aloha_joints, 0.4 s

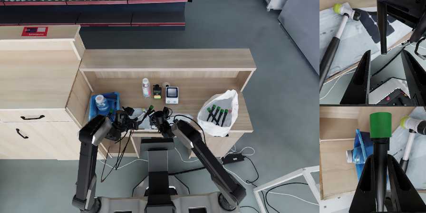R joints 39 157 -94 -50 -9 78, 521 55 127, 81 47 -34, -20 -32 -93, 15. L joints -20 128 -51 -45 -18 -3, 444 118 155, 58 -57 -58, -51 -81 28, 36. Camera -114 -12 1153, 55 0 -83, -3 -100 -2
[-0.353, 2.239, -0.893, -0.794, -0.319, -0.060, 0.34, 0.673, 2.739, -1.639, -0.872, -0.163, 1.353, 0.14]

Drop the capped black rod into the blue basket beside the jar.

[-0.374, 2.339, -1.015, -0.772, -0.304, -0.069, 0.34, 0.673, 2.739, -1.639, -0.871, -0.163, 1.353, 0.00]
